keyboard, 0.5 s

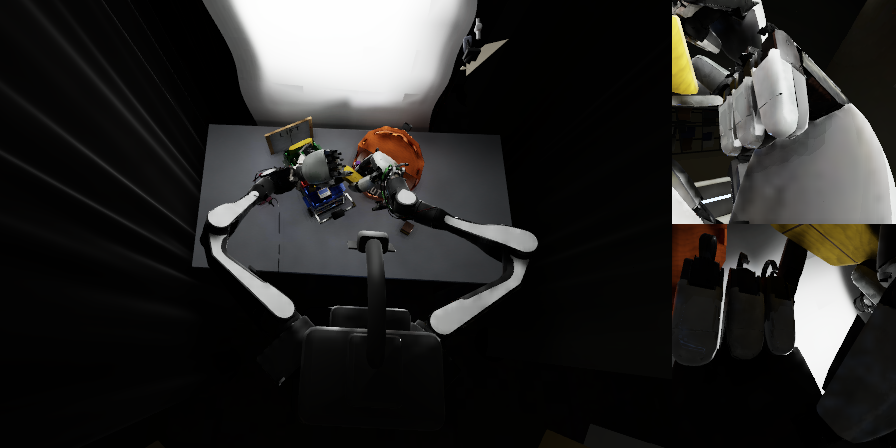R 80 983 481, -89 43 16, -28 -23 -93, 53, tips 29 115 76, 32 37 83, 25 75 10, 40 75 -2, 55 74 -17. L 47 968 481, 77 53 -36, 57 -82 3, 16, tips 35 -94 68, 35 -51 70, 16 -73 11, 30 -72 -4, 44 -72 -18. Camera 1192, 1 95 31, 100 -2 0

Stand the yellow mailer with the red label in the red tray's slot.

R> d46 r25 s9 k2 q5 l9 z7 L> a27 r5 w14 k14 q12 l5 x16
